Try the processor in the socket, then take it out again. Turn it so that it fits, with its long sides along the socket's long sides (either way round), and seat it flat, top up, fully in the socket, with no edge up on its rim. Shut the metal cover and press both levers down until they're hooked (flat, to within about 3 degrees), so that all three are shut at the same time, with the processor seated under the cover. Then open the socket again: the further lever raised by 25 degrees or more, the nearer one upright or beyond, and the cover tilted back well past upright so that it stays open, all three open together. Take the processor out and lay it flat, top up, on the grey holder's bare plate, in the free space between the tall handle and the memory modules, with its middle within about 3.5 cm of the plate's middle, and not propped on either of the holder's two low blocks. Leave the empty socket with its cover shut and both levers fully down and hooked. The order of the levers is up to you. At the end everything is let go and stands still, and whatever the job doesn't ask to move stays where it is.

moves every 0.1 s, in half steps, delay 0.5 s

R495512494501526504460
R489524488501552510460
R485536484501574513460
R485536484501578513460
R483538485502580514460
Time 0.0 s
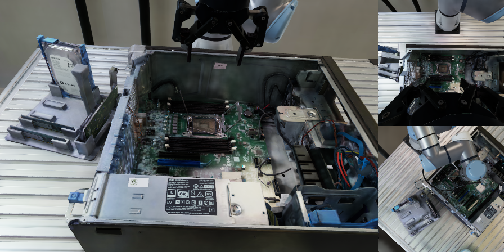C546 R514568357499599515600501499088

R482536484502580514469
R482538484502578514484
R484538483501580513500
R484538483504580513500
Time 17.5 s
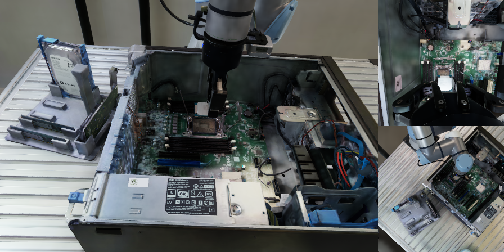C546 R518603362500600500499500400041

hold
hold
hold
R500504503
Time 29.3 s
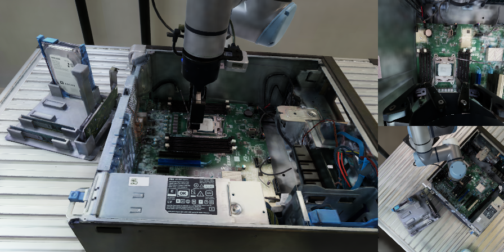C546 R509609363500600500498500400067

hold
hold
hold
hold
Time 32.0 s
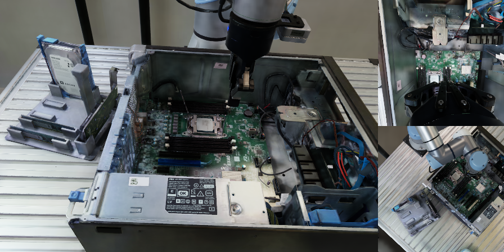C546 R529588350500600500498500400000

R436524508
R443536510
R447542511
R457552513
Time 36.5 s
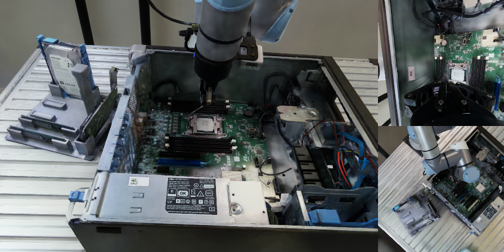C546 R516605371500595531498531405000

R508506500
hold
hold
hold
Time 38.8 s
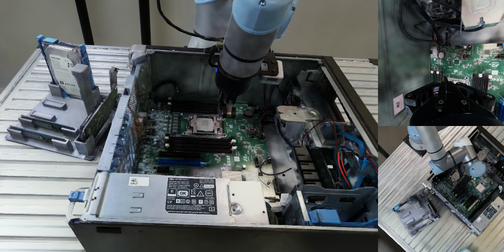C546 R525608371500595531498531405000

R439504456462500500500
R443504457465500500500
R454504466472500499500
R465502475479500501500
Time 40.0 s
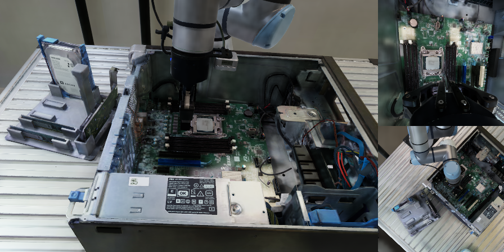C546 R503607354499599483498483402008

R502520496
R500512497
R499508499
R500504500
hold
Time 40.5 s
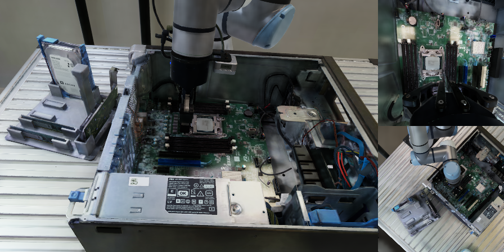C546 R503610353499598483498483402008

hold
hold
R500500500500500500493
R500500500500500500493
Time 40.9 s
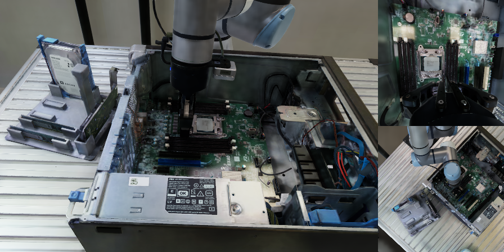C546 R503612353499598483498483402008

R500500500500500500493
hold
hold
hold
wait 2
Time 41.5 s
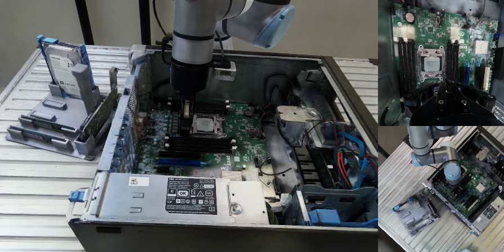C546 R503612353499599483498483401003

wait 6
R501494499
R500486497
R503476494
R504472493
R507468493
R510468493
R507480496
R510482496
R510480496
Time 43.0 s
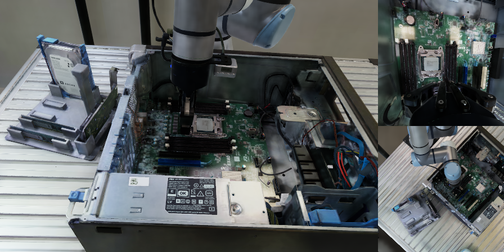C546 R504609352499599483498483402003

R509482497
R500500500
R500500500
hold
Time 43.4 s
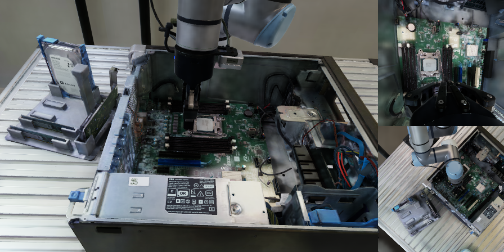C546 R505604351500598483498483402001

R501496501
hold
hold
hold
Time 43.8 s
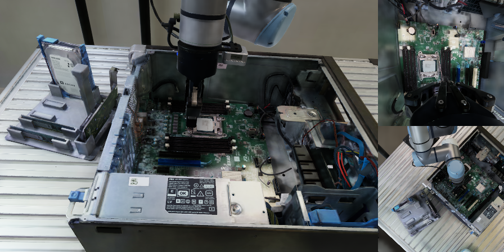C546 R506602351499598482498482402001

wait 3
R508498512500500500514
R516496523500500500507
R530496540503500500506
R538498549507500499494
R544506547518500499500
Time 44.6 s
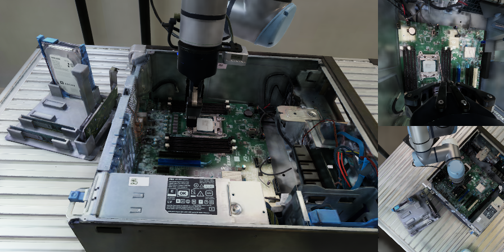C546 R506602351499599483498483402001

R541514538530500499500
R539518529538500500500
R539518529540500498500
R539518529540500498500
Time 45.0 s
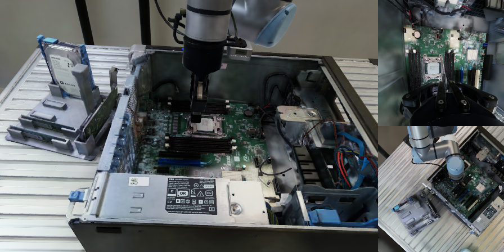C546 R510601356499599484498484401008

R539518529538500500500
R535514525534500501500
R532512522530500499500
R518508513518500499500
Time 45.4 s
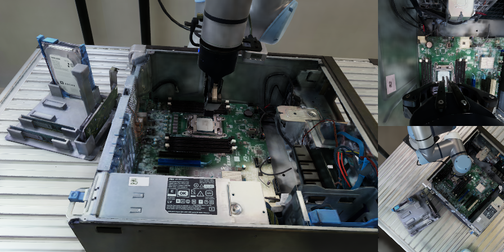C546 R518604363500600506498506400007

R508504506507500499500
hold
hold
hold
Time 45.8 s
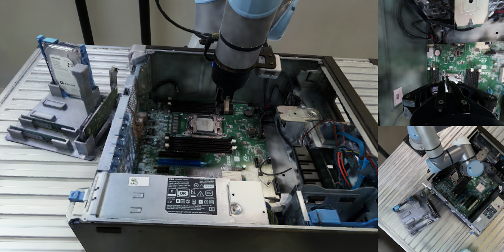C546 R525607368500596528498528404007

hold
R500512506
R500524508
R500526511
R500520508
R500512506
R500508503
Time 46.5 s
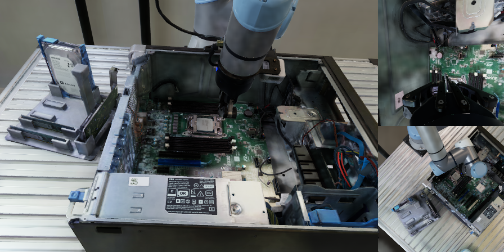C546 R525607369501595531498531405007

R500504500
hold
hold
hold
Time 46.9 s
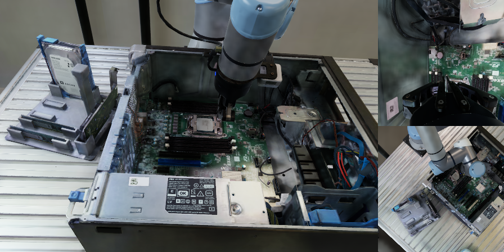C546 R525611370501595531498531405007

hold
R500500503500498500493
R500500503500498500493
R500500500500500500494
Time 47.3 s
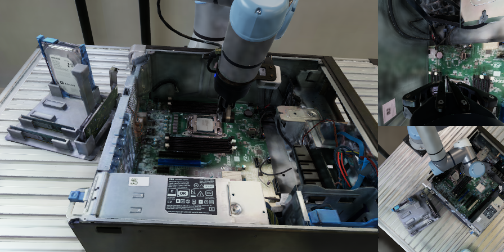C546 R525612370501595531498531405007

hold
hold
hold
hold
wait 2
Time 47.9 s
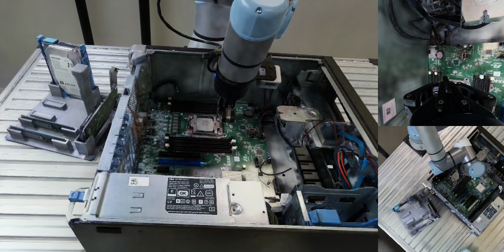C546 R525612370501595531498531405004

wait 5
R499492501
R499484501
R497474503
R494470503
R494476503
R491478503
R490476504
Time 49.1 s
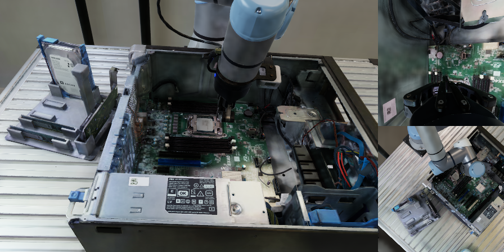C546 R525611371501595531498531405004

R490478504
R487480504
R484480504
R484480504
